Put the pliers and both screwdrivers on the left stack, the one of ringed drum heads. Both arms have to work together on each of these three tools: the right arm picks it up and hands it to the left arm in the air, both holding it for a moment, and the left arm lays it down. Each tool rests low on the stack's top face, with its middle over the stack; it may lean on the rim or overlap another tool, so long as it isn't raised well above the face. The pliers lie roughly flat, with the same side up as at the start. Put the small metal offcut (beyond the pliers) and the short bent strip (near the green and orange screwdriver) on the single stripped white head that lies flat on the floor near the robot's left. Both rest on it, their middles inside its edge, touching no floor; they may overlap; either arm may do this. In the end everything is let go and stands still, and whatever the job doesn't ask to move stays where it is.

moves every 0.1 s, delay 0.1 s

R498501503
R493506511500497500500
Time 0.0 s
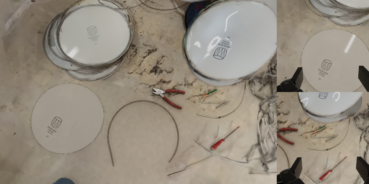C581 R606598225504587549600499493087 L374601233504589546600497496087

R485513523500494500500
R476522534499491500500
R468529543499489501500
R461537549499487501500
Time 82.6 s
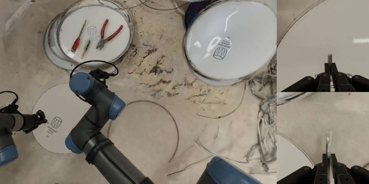C581 R445685270500600500600500495009 L365693242500600499557501582005

R423523436499485500491
R453515459500491499491
R480508482500496499491
R495504495
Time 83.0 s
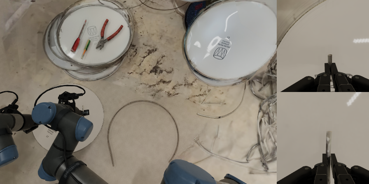C581 R418692250500600500599500512009 L365693242500600499557501582005

R500502499
R500502499
R500502499
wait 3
R500502500 L500501500
R500503500 L500502500
R500503500 L500503500
R500503500 L501503500
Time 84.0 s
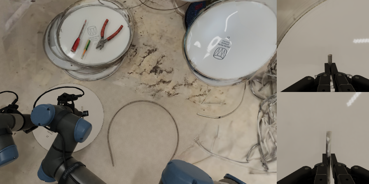C581 R417693249500600500599500513009 L365693242500600499557500582005

R500503500 L501503499
R500503500 L501503499
R500503500 L501504499
R500503500 L501504499
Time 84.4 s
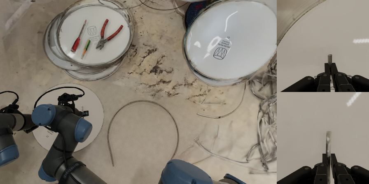C581 R417694249500600500599500513009 L364694242500600499557500582005

R500503500 L501504499
R500503500 L501504499
R500503500 L501504499
R500503500 L501504499
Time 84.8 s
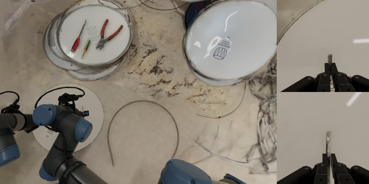C581 R417695249500600500599500513009 L365695242500600499557500582005

R500503500 L501504499
R500503500 L501503500
L501502500
hold
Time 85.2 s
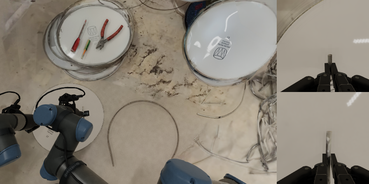C581 R417696249500600500599500513009 L365696242500600499557501582005

hold
hold
R500500499500500500517 L500500500500500500521
R500500500500500500517 L500500500500500500521
R500499500500500500517 L500500500500500500521
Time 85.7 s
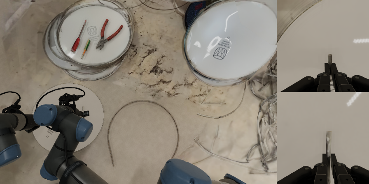C581 R417696249501600500599499513013 L365696242500600499557501582011

R500499500500500500507 L500500500500500500509
R501475500 L500476500
R500451500 L500452499
R499432501 L500433500
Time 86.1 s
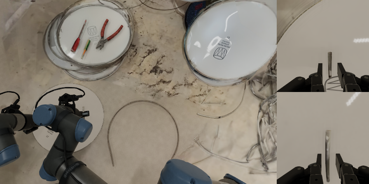C581 R418692249501600500599499513026 L365692242500600499557501582026

R499431501 L500434500
R500456501 L499458501
R500479500 L500482500
R500498500
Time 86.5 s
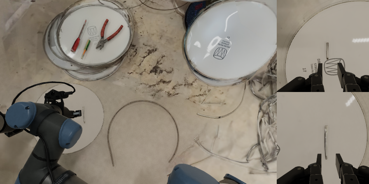C581 R417673249501600500599499513026 L365672242500600499557501582026

hold
R500497500
R500497500
R500498500
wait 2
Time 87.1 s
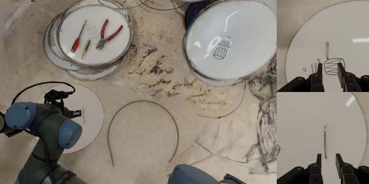C581 R417672249501600500599499513026 L365672242500600499557501582026

hold
hold
hold
hold
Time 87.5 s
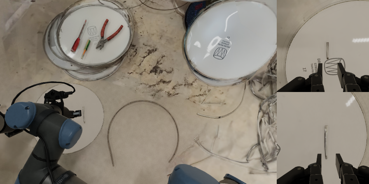C581 R417672249501600500599499513026 L365672242500600499557501582026

hold
hold
hold
hold
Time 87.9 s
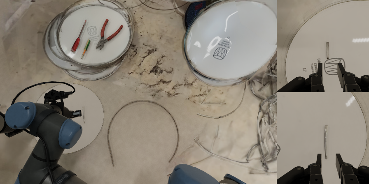C581 R417672249501600500599499513026 L365672242500600499557501582026

hold
hold
hold
hold
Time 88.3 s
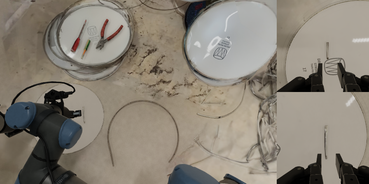C581 R417672249501600500599499513026 L365672242500600499557501582026

done
